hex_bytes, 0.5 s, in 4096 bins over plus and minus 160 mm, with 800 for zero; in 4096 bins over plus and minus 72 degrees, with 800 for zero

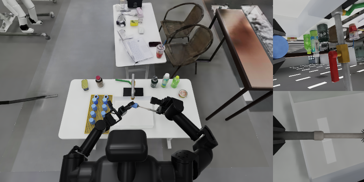R 192 1131 455, -29 96 5, 21 1 98, 15. L -20 1098 501, 76 11 64, 17 -98 -3, 39. Camera 1252, 1 87 49, 100 -1 0

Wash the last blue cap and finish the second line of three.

6F77EE7E18008047FBFFF800800800800800800CA9
